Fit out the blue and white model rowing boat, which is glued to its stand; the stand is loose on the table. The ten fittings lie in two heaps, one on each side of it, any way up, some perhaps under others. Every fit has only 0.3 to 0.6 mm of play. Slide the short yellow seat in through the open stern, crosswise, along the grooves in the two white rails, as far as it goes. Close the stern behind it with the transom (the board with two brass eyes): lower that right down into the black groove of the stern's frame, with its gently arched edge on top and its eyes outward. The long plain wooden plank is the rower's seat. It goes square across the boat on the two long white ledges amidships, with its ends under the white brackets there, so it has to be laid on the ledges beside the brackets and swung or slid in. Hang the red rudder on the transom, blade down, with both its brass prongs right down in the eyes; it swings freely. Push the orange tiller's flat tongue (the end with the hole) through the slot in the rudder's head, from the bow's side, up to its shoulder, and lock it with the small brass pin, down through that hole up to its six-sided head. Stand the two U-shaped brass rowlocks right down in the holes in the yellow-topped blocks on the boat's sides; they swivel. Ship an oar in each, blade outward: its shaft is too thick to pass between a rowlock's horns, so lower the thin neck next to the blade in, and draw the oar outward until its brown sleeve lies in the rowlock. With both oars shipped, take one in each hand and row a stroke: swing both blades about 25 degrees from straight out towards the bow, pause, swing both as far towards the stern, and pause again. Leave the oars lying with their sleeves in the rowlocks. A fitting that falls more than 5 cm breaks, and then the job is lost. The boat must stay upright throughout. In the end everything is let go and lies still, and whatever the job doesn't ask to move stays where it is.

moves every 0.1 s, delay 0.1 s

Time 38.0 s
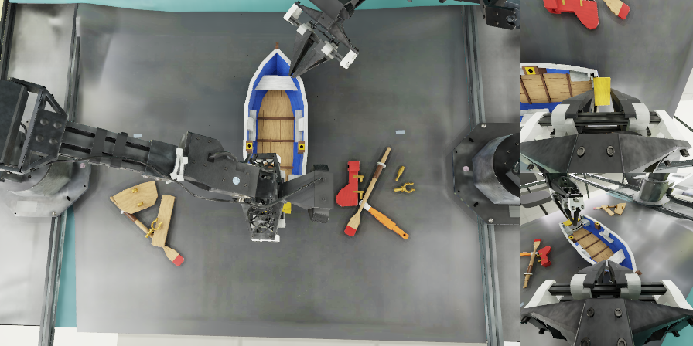C580 R507683334440545434426499567002 L498693271520598494496495400032

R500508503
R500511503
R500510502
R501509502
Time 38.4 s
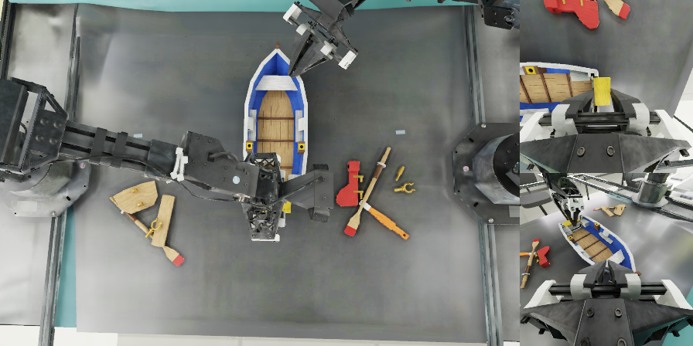C580 R506683334439544434426498567002 L498693271519598494497495400032

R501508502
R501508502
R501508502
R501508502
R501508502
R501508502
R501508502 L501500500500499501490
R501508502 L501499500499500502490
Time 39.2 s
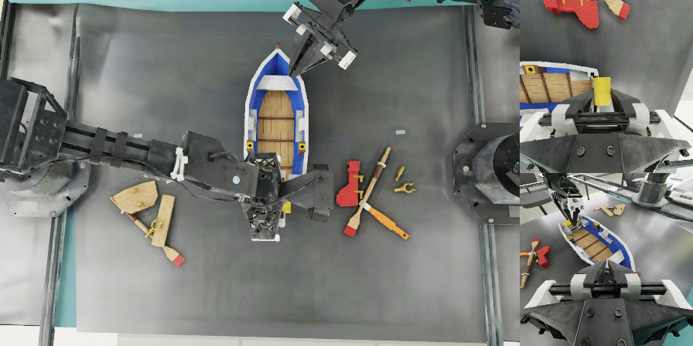C580 R506684334439544434426498567002 L498693271519598494497495400032

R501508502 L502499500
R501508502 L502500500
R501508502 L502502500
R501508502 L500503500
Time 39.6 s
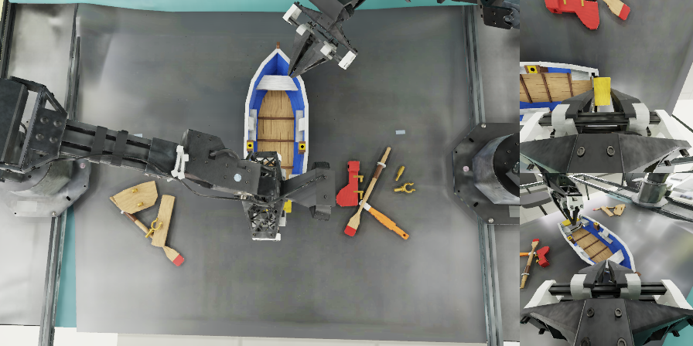C580 R506684334439544434426498567002 L499692271519598493497494400032

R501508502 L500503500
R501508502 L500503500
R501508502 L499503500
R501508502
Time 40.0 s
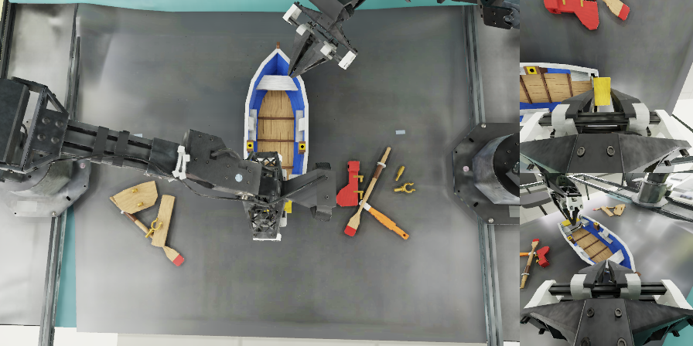C580 R506684334439544434426498567002 L499693271518598493497494400032

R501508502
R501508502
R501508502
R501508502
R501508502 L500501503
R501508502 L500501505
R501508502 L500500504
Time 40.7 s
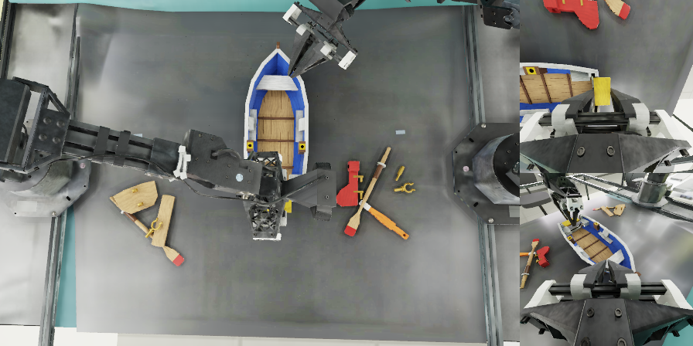C580 R506684334439544434426498567002 L499693271518598493496494400032

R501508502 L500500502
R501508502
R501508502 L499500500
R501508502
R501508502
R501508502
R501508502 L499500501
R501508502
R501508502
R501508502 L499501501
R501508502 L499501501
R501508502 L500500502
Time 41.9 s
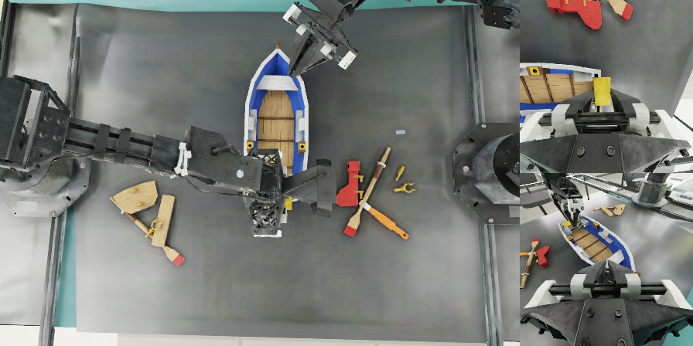C580 R506684334439544434426498567002 L499693272518598493497494400032

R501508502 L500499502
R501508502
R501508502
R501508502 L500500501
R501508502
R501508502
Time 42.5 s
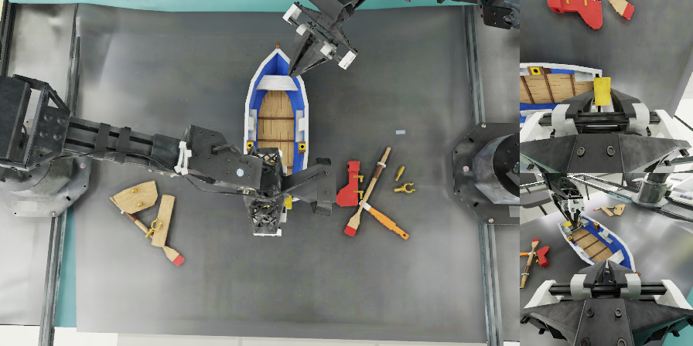C580 R506684334439544434426498567002 L499693273518598493496494400032

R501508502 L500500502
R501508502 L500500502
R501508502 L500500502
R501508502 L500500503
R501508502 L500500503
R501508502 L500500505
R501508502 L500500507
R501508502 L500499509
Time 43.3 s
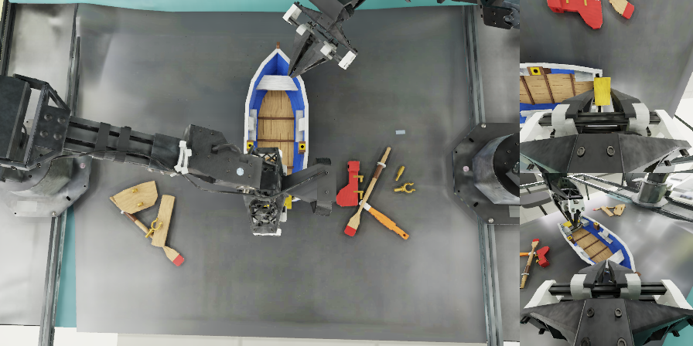C580 R506684334439544434426498567002 L499693273518598493496494400032

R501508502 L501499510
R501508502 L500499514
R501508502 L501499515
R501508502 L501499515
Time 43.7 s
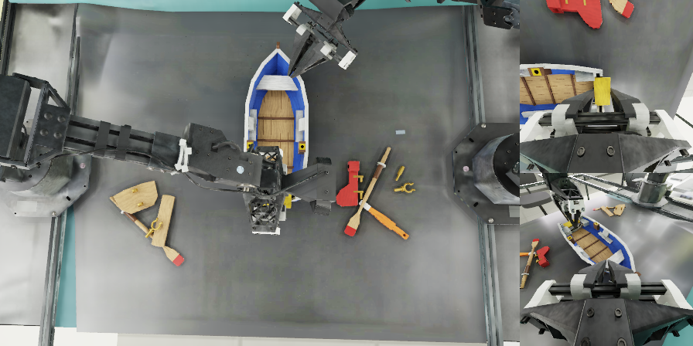C580 R506684334439544434426498567002 L499693274517598492495493400032

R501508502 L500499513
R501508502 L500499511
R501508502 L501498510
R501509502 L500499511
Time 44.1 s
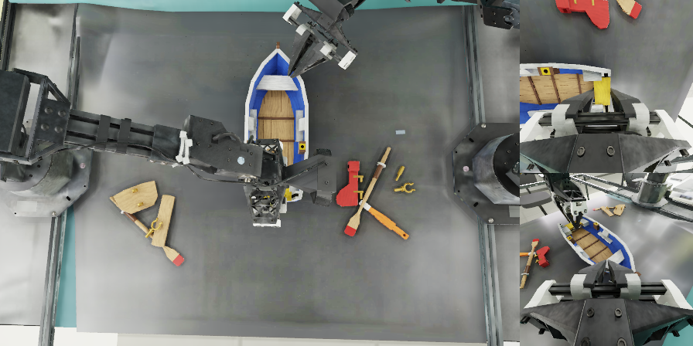C580 R506684334439544434426498567002 L499693277517598493495493400032

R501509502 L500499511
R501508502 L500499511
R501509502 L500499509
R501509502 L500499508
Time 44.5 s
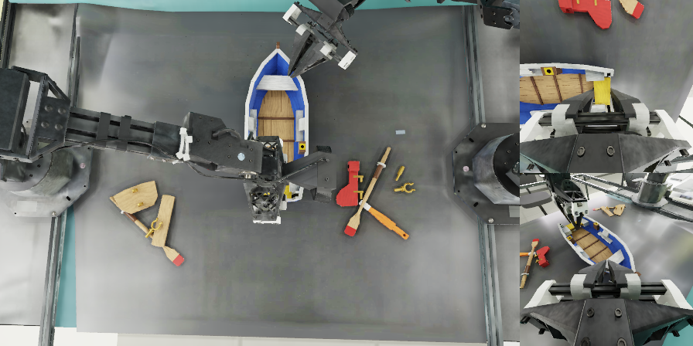C580 R506684334439544434426498567002 L499693278517598492495493400032

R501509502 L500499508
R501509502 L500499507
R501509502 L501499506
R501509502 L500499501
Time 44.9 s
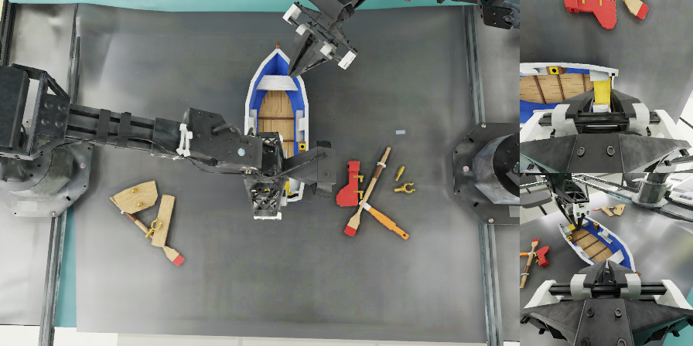C580 R506684334439544434426498567002 L499693280518598493497493400032

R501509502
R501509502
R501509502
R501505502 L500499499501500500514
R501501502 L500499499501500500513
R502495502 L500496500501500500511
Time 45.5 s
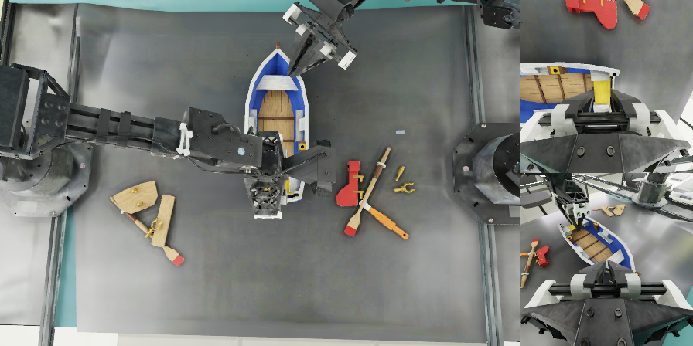C580 R506684334439544434426498567002 L499693281517598494497494400037

R502490501 L500493495
R506478499500503498500 L500485495
R510468496499505498500 L500479495
R519467488497509499500 L494475493498497499500
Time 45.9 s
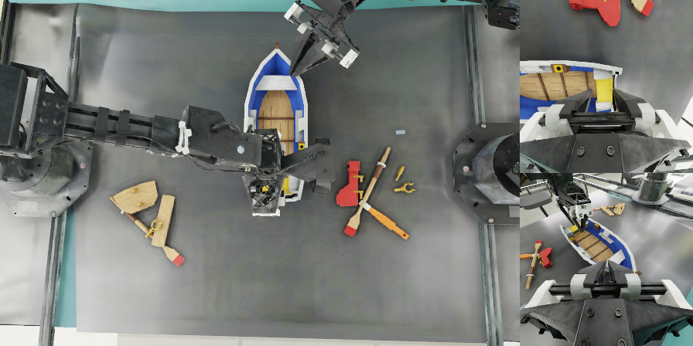C580 R508681334439545435427501569002 L498692281516599494497495400044

R526472482495512499500 L489474491497494500500
R524480484495512499500 L488479490497494500500
R526484482495513498500 L480487486496491502500
R528485480494514498500 L473493483495488503500
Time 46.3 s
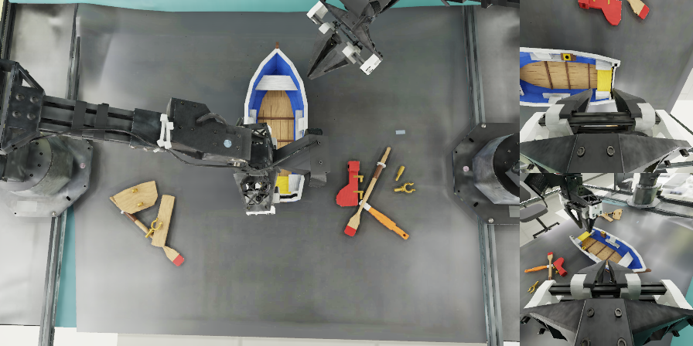C580 R516673328432544441437506577002 L494685281516599494505493400044

R525486483496513499500 L474496482495489503500
R526488482496513500500 L473496479495489503492
R529488480497515500500 L470498477494488503492
R526489481497513500500 L473498478495490503495
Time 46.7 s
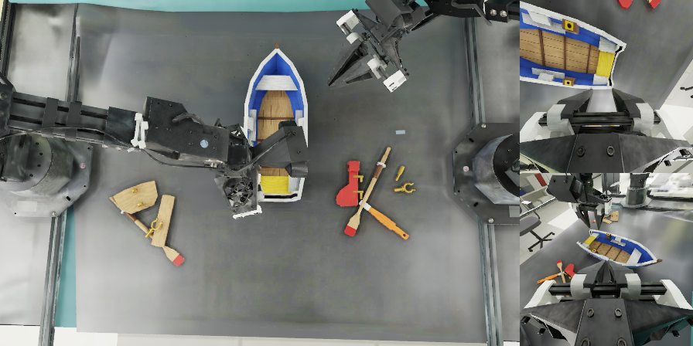C580 R525669322424542450450510586002 L484683279513599492522489403039

R527490481498514501500 L471499478495489503500
R529491480499516502500 L468500478495487504500
R525493483500514502500 L472500479495489503500
R524493484501513503500 L470501478495489503500
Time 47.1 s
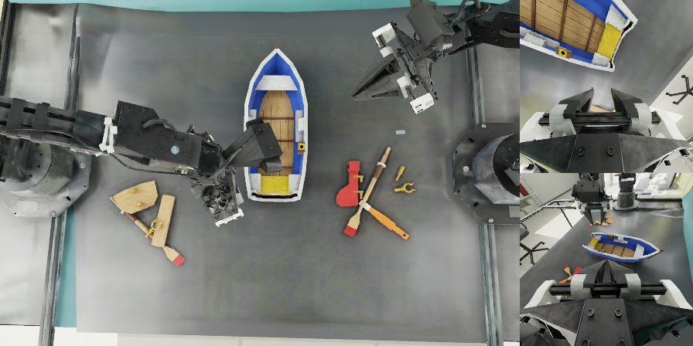C580 R534665315416540464465509593002 L474683275511599489539486409036

R526494482502513504500 L465502477495487504500
R521495486502511503500 L470502480496490504500
R519497488503511504500 L469503479496490504500
R519497487504511505500 L465504479496488504500
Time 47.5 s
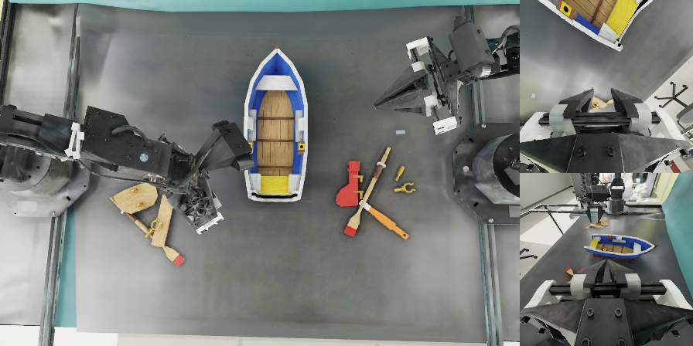C580 R542661309410538479478503597002 L464682271510599487554484417036

R516498490504510505500 L468504480496490504500
R509501494501506502500 L468504480496491503500
R503503499 L469506481496491504500
R500504501497501499500 L471506481496491504500
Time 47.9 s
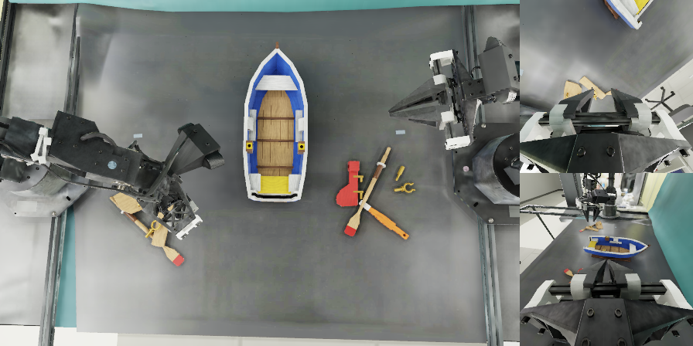C580 R547660306406533489487495599002 L453682267509598484566482427036

R500504500497500499500 L474507484497493504500
R500504500497500499500 L484506487498497503500
R500504500497500499500 L488509489498499502500
R499504500 L490512489498499502500
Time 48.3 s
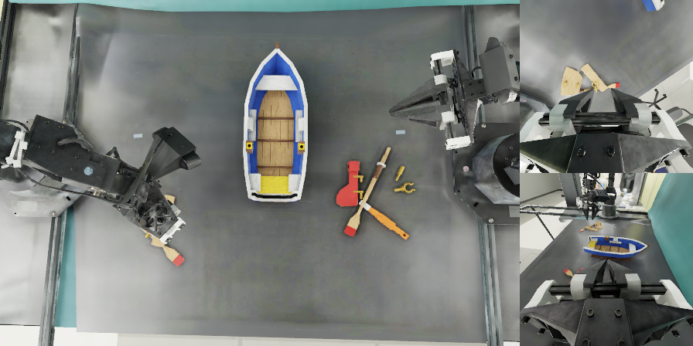C580 R547660306406534490487496599002 L446683265509598482573481434036

R500502500 L490513489499499502500
L491512489499499503500
L492512490499499503500
L492512490
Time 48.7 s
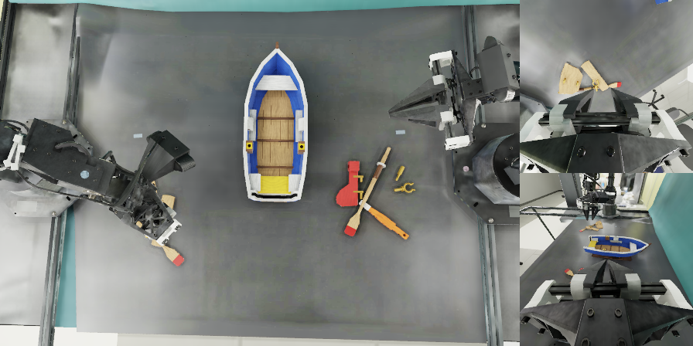C580 R547660306407534489487497599002 L444685263510598481575481437036

L492512490
L492511490499500503500
L493510492500500503500
L495508493
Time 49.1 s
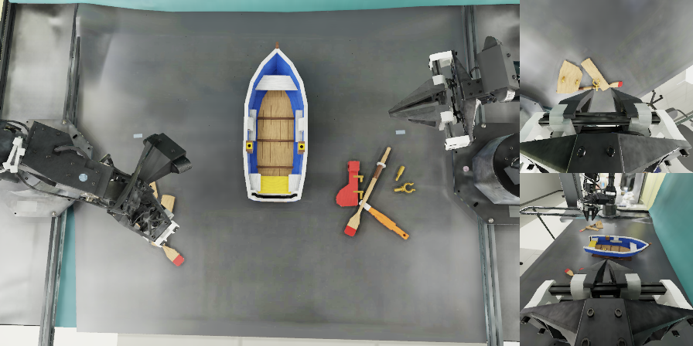C580 R547661306407534489487498599002 L442687262510598481576480438036

L496507494500501503500
L496507494500502503500
L496507494500501503500
L496507494500501503500
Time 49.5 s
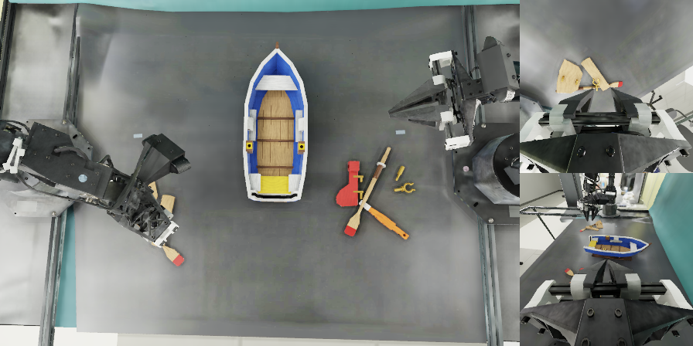C580 R547661306407534489487498599002 L442687262510598481576480438036

L496505495
L497503497
L499502499
hold
